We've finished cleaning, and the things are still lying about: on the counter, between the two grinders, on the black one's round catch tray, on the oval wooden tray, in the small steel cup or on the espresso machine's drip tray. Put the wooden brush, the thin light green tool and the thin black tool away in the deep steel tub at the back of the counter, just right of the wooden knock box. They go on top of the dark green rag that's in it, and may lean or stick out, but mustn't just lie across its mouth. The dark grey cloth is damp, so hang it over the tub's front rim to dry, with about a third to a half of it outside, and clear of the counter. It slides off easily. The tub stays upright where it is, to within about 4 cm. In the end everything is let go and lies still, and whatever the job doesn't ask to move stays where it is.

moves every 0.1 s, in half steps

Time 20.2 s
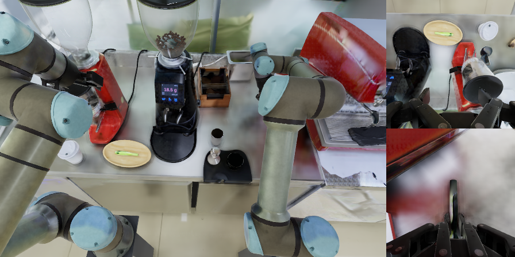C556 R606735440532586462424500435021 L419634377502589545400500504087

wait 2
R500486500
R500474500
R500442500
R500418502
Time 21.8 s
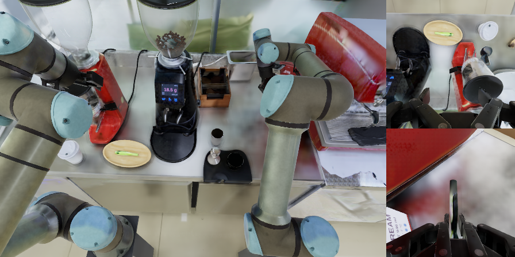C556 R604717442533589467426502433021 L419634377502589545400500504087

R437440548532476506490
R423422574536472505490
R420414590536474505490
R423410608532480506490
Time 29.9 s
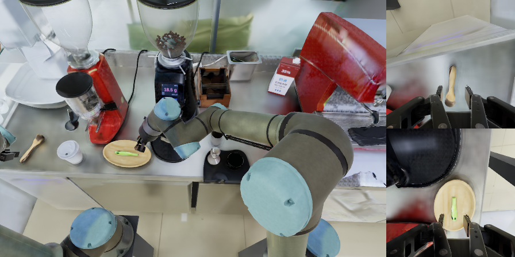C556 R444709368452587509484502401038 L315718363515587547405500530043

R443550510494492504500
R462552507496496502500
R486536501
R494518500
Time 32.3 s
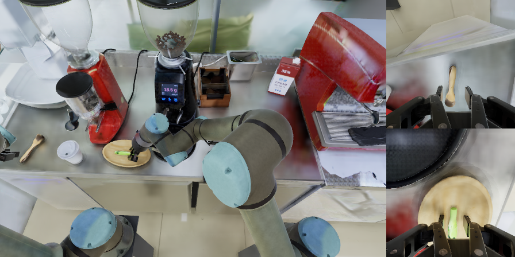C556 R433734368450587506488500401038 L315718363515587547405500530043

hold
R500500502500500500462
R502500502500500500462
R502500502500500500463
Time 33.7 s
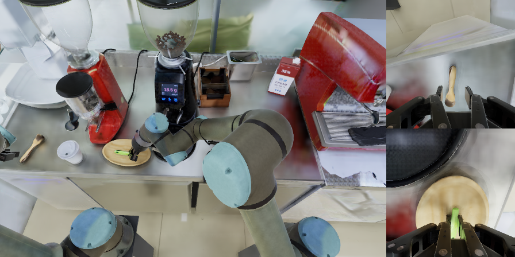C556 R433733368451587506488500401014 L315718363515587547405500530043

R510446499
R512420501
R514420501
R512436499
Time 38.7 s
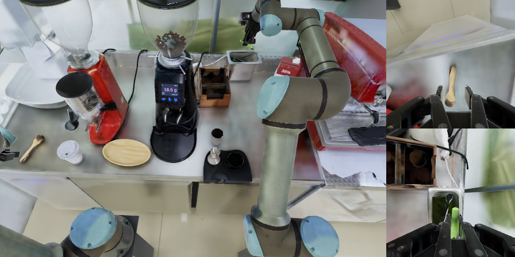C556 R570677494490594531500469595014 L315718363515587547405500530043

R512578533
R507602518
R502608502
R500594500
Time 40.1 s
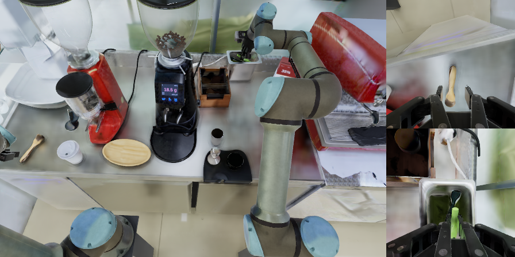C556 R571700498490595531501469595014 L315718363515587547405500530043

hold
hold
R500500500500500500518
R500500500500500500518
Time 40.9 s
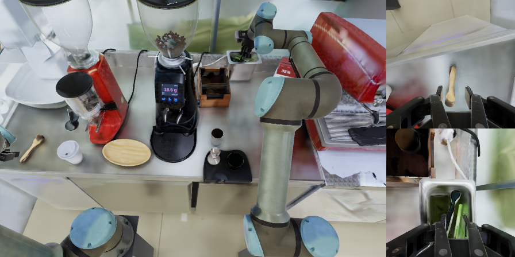C556 R571700497490595530501470595032 L315718363515587547405500530043

R503442490
R505416488
R505416488
R503434492
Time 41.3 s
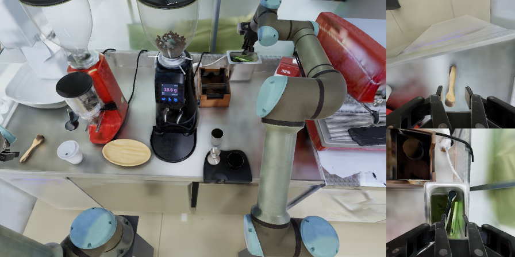C556 R572688495490595530501470595032 L315718363515587547405500530043

R502462496
R500480498
R500494500
R500494500
R500494500
R500494500
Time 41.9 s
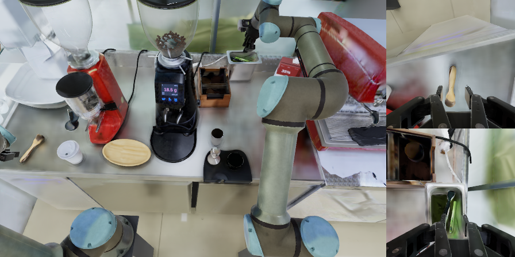C556 R572685495490595531501469595032 L315718363515587547405500530043

R500496500
hold
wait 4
L502516504500502500500
L505532508500506500500
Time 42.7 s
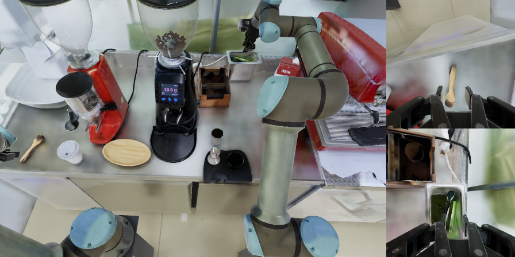C556 R572684495490595531501469595032 L315719363515587547405500531043

L507560516502508500500
L507574520502510500500
L507568518
L505550514
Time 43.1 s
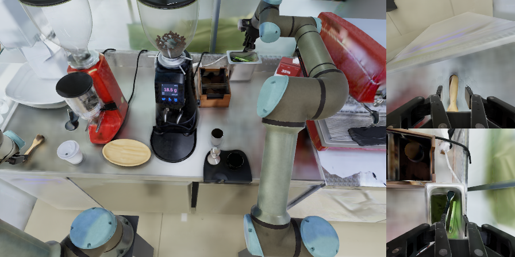C556 R572684495490595531501469595032 L316731366518587547406500535043

L503530508
L502524506
L502512502
L502506502
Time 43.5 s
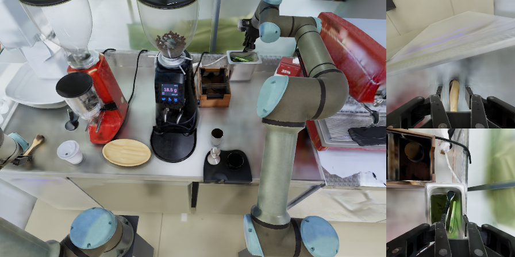C556 R572684495490595531501469595032 L317735367518587547406500535043

hold
hold
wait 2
L500500500500500500460
L500500500500500500460
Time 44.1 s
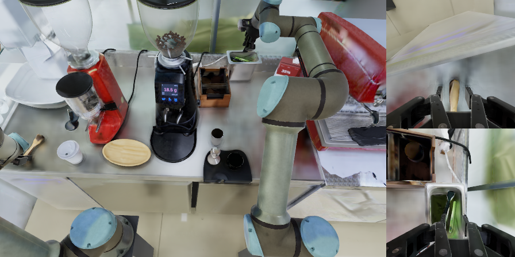C556 R572684495490595531501469595032 L317735367518587547406500535036

L500500500500500500460
L500500500500500500470
L500500500500500500480
L500500500500500500480
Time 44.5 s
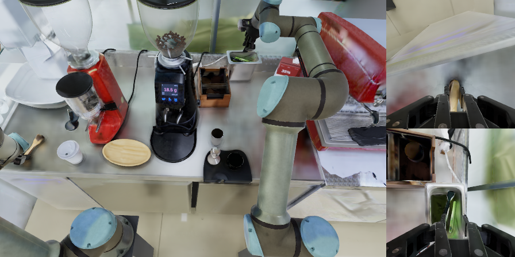C556 R572684495490595531501469595032 L317735367518587547406500535020

L500500500500500500480
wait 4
L500488498
L500476498
L497444492
L493422488
L491420487
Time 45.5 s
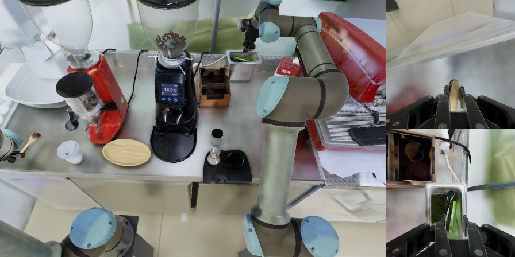C556 R572684495490595531501469595032 L316725366518587547406500535020

L493438488
L495466492
L496484496
L498496500
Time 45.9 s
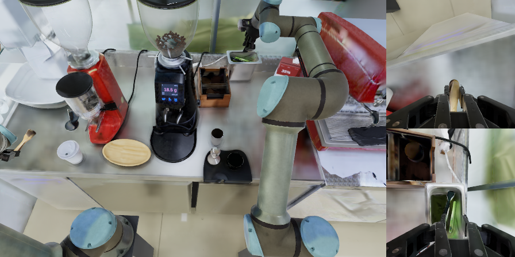C556 R572684495490595531501469595032 L316720364518587547406500535020

L498496502
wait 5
R505498482500496496500 L512488493498506504490
R509496463501490492500 L521476487497514508490
R519490425503478484500 L546450471495532516490
R525488398504470478500 L563434462494544523490
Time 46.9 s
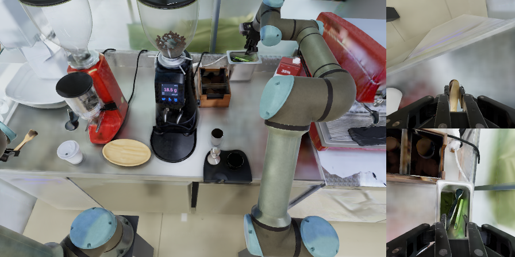C556 R574684486493595531491468594032 L321714361517589543412495546020

R533484367504460472500 L587412450492558529490
R536484355504456470500 L599406447492564531490
R538482349504454468500 L611402448492566529490
R536482349504452466500 L615408454492562525490
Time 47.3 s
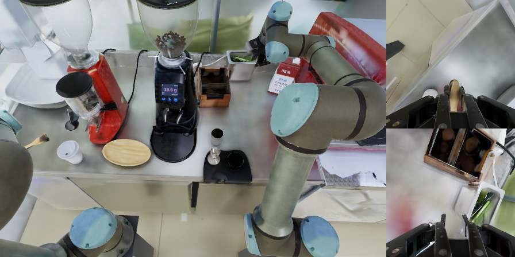C556 R580681460502594533460471587032 L339696352516593532438484577020

R536480349503450464500 L624414463491556521490
R536480349503448464500 L628420469493554519490
R536478349505446462500 L637430478495546514490
R536476351507442459500 L639438484497542512490
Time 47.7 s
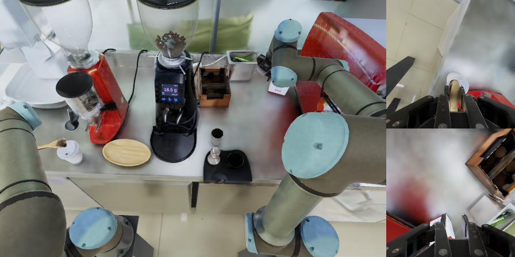C556 R586677433513592538428482567032 L362682347514596524468482593020

R538474351511436459500 L646448494497534510490
R542472355511432459500 L648452500499532508490
R550474356506434468500 L651462510498522506490
R556478358500438476500 L651468514500518504490
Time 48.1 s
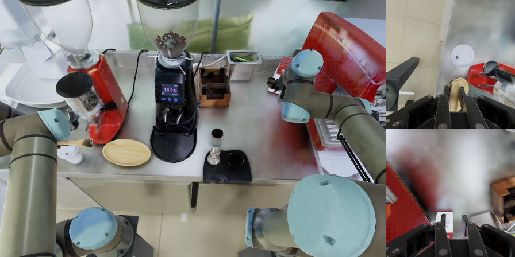C556 R594672406515586549405499531032 L390673348513597520487481597020

R559484372497448486500 L650478522500512504490
R556486384497454490500 L650484526502510504490
R544490417496468496500 L650488530504504502490
R532494440496478498500 L648490530504502502490
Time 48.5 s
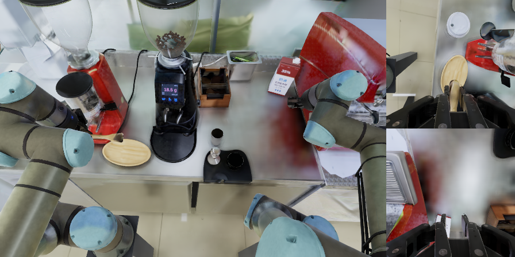C556 R604669386507586550400505505032 L417669353513597522492479598020

R514500473498490500500 L649490532504502500490
R505500488 L651490536504504502490
L653488535
L653488535504502502490
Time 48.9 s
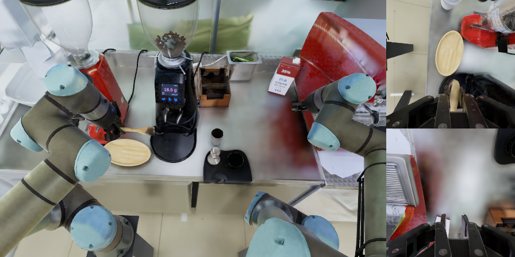C556 R605669384505586550400505501032 L445667359513596523494477597020

L653488535
L655488535504502502490
L653490537504504502490
L651490540506504502490
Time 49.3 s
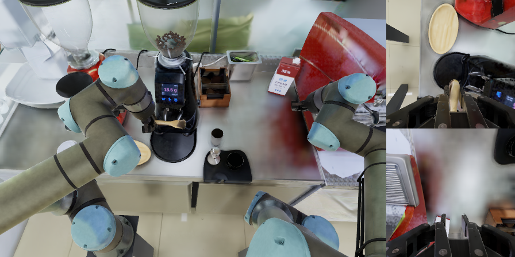C556 R605669384505586550400505501032 L473665365512596526496475597020

L648490550506504502490
L646490556508504501490
L641492570508506503490
L638494577510508503490
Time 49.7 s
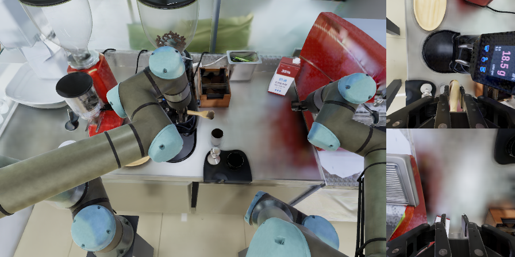C556 R605669384505586550400505501032 L499663376512595530499470595020

L629494591510508505490
L621496598512510505490
L610496613512510505490
L603500621512512505490
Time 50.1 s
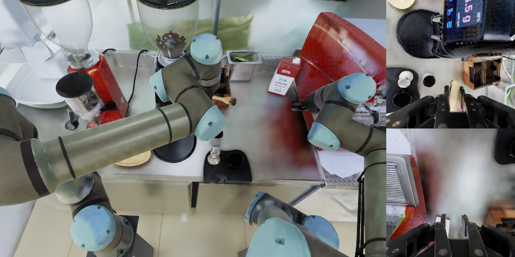C556 R605669384505586550400505501032 L521662394511593536506463593020

L589500632514512505490
L582502635515514507490
L568502642517514509490
L562504646517514509490
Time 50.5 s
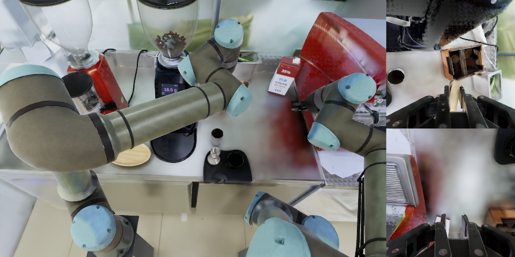C556 R605669384505586550400505501032 L535662419511589544516455588020

L551506651517514509490
L547506653517514509490
L545506653517514511490
L545508653517514511490
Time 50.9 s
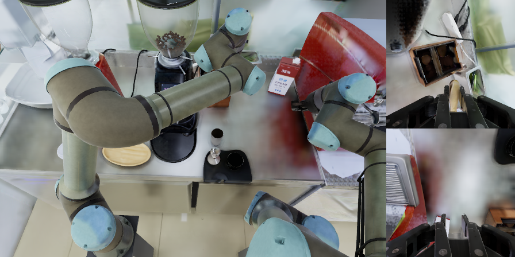C556 R605669384505586550400505501032 L544662446510585552526447581020

L545508653517514511490
L545508653517514511490
L545506651517514511490
L545508653517514511490
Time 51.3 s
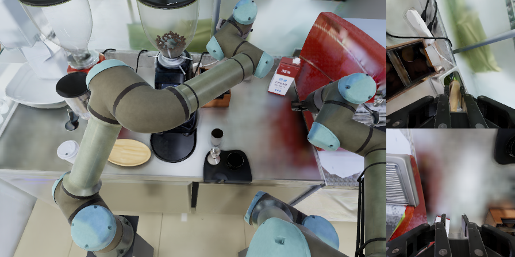C556 R605669384505586550400505501032 L553663474510579560537441572020

L540512642515512511490
L537514632515512511490
L527532598511508509490
L519552575509506507490
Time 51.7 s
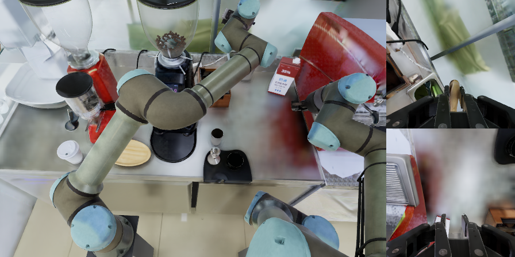C556 R605669384505586550400505501032 L559666496510575566545438564020

L509590539504502504490
L504610522
L498610504
L498594502
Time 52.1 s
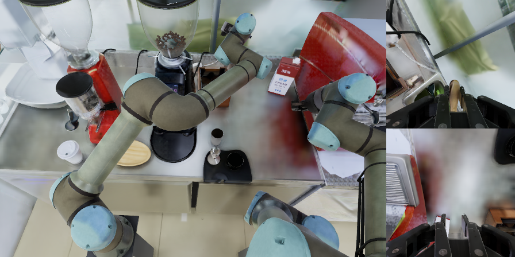C556 R605669384505586550400505501032 L560683499510574567546437562020

L498566502
L498548502
L498524502
L498516500
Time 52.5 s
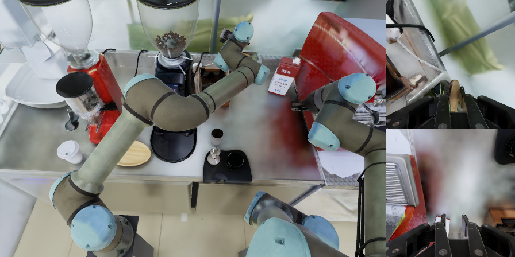C556 R605669384505586550400505501032 L560689499510574567546437562020

L498508500
L498508500
L498504500
L498504500
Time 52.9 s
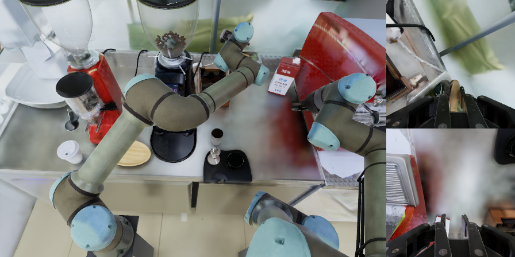C556 R605669384505586550400505501032 L560690499510574567546437563020

L498504500
hold
hold
L500502500500500502518
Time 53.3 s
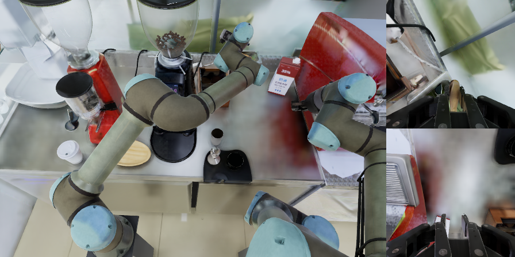C556 R605669384505586550400505501032 L560690499510574567546437563020

L500500500500500500518
L500500500500500500518
L502498500500500500513
L500486496
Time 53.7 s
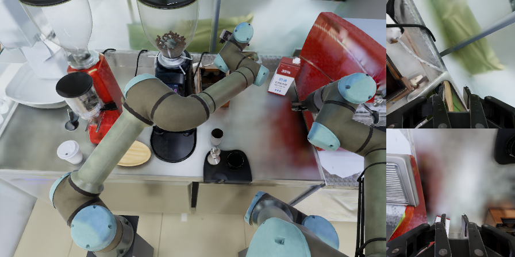C556 R605669384505586550400505501032 L560690500509574567547437563038

L499474490
L498448478
L498424470
L496424472
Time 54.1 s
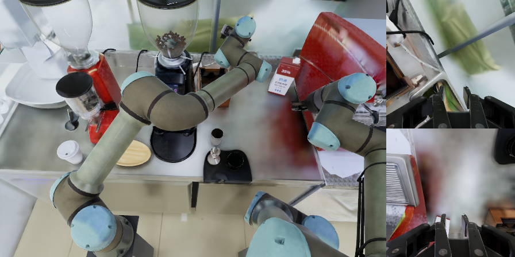C556 R605669384505586550400505501032 L560681496509574567547438563038

L498440478
L499468488
L500486494
hold
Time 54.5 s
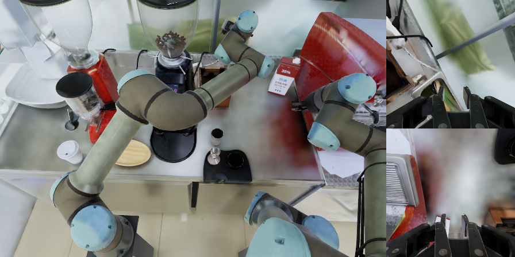C556 R605669384505586550400505501032 L559675494509574567547438563038

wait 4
L493496480500498498500
L485494463498496496500
L469490422498490494500
L459484397497486492500
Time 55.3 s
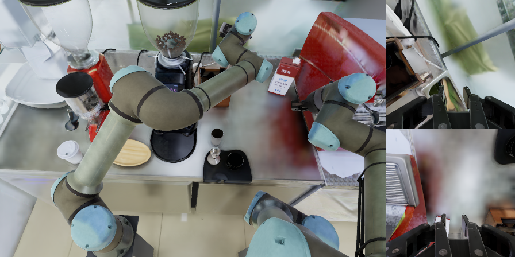C556 R605669384505586550400505501032 L555674485508574566543437565038

L447484367497482490500
L442480362497482488500
L440482354497480488500
L440480354497480488500
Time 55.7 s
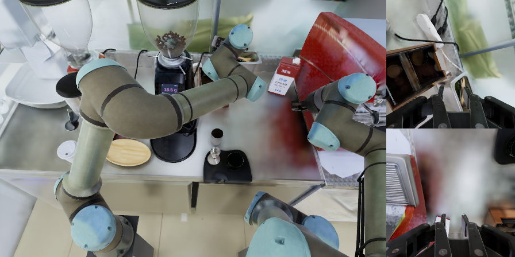C556 R605669384505586550400505501032 L545671460506575566530436571038

L442480354497480488500
L440480356497480488500
L440482354497480490500
L438482354497480490500
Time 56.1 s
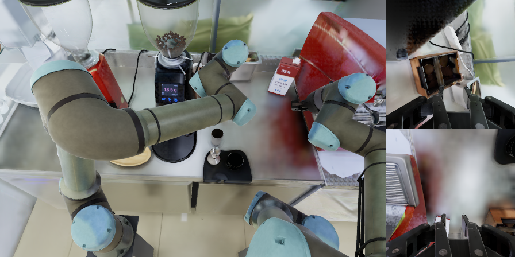C556 R605669384505586550400505501032 L534668433503576565516436575038

L438482354497480488500
L436482356497478486500
L430484359497476486500
L426484361497474484500
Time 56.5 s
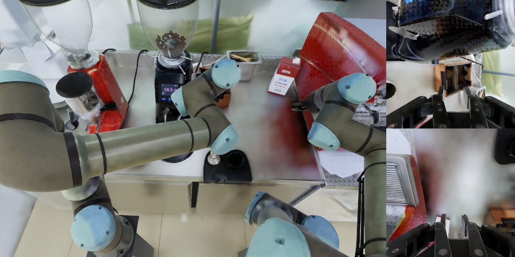C556 R605669384505586550400505501032 L522664407500577564500436577038

L417482367495470480500
L411482372494468476500
R503502482 L396484383492462470500
R506502466504498500500 L386486392490458467500
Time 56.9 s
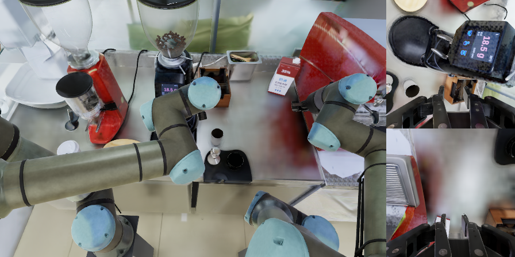C556 R605669382505586550400505501032 L504661384499580561473441577038

R515502429508498499500 L374488419485450461500
R526500408512496497500 L371488439483446459500
R541496401512498499500 L359492464481442457500
R550492414512496499500 L350492476481440457500
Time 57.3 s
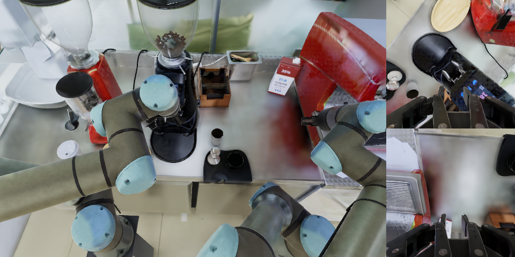C556 R611669367505583556400506500032 L480659373502586552435461566038

R561488430510496501500 L342492483483444463500
R566488437508496499500 L342490481486448469500
R582482444508496501500 L342488479488454477500
R594478445510496503500 L342488479490456479500
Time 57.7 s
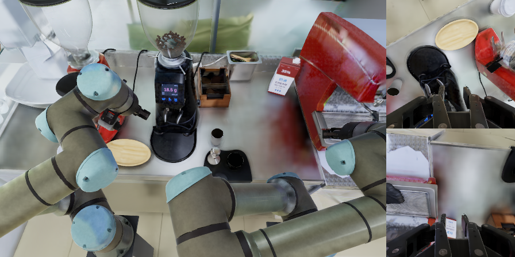C556 R624666355502580560400505498032 L451657370503589545412481543038

R617472450510496505500 L344488477493462482500
R629470453510496505500 L344488475495466486500
R630470465508496505500 L354488476495470490500
R622472473508496505500 L362486479497474492500
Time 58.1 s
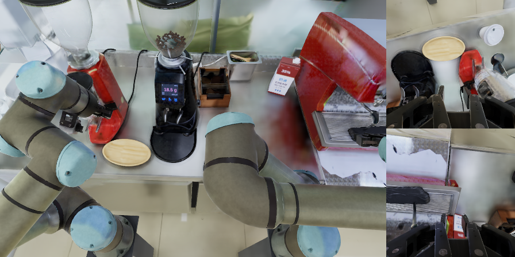C556 R647661347498576565400501495032 L423654366501591542403490523038

R591480486506496504500 L399488485500482494500
R567484489 L427492489500488496500
R530492496 L470496496500494498500
R514496499 L486498499
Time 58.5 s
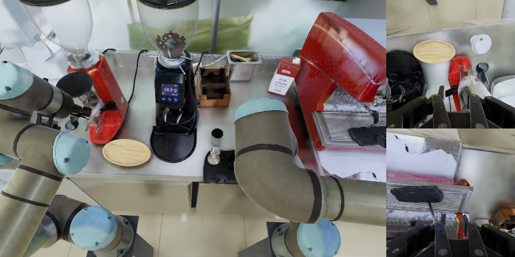C556 R657659346496574567400500494032 L411653364500591542402493516038

hold
hold
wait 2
R505514510500500502506
R509528517500500502506
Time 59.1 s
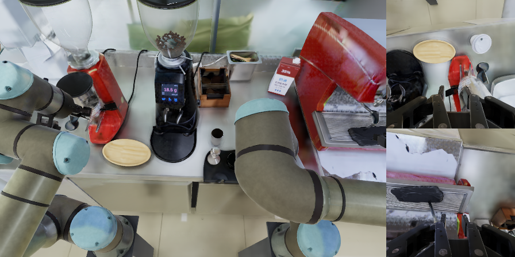C556 R658660347496574567400500494035 L411653364500591542402493516038

R521562537502500502506
R530582550
R530598562
R529596564
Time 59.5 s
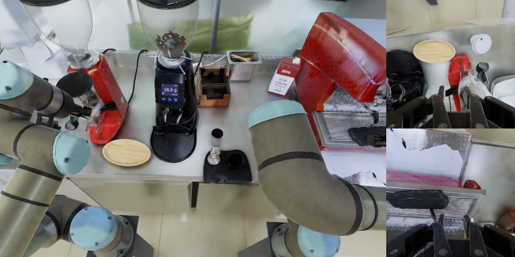C556 R663674356496574567400500494038 L411653364500591542402493516038

R520578555
R513560545502500500500
R506546536
R502546536
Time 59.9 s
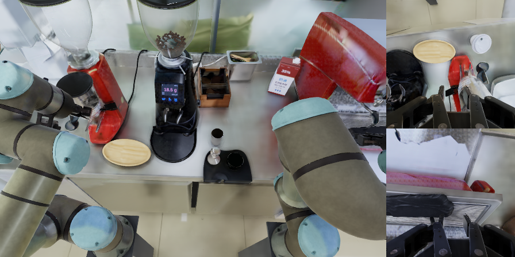C556 R666686364496573568400501494038 L411653364500591542402493516038

R500538530
R498532524
R499524516
R499520512
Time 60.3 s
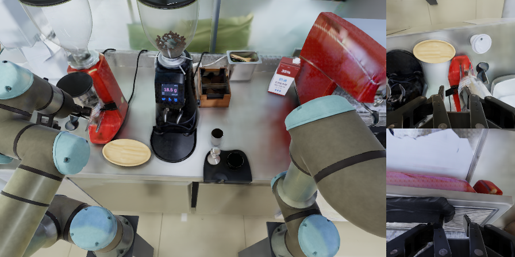C556 R666691368496573568400500494038 L411653364500591542402493516038

R498512506
R498506502
hold
hold
